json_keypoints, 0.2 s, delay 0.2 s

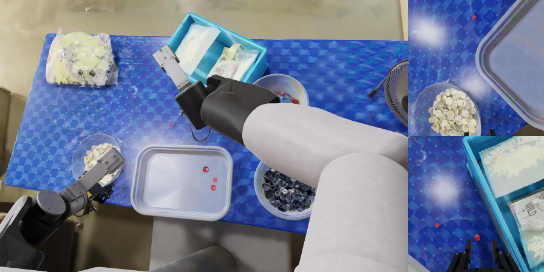R 439 9 98, 35 24 -91, 56 -83 0, 31. L 220 253 91, 34 9 -94, -68 -67 -31, 32. Camera 150 -197 869, 24 22 -94, 6 -97 -22
{"right": {"points": [397.5, -19.2, 206.8, 424.8, 30.5, 98.0, 453.3, -11.6, 97.8]}, "left": {"points": [178.9, 243.0, 203.3, 202.2, 236.0, 83.0, 237.1, 270.6, 98.8]}}

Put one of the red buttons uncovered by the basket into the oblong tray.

{"right": {"points": [393.1, -9.1, 178.0, 423.5, 36.4, 68.1, 447.3, -9.4, 67.8]}, "left": {"points": [179.1, 243.0, 203.4, 202.0, 235.9, 83.0, 237.3, 270.7, 98.9]}}
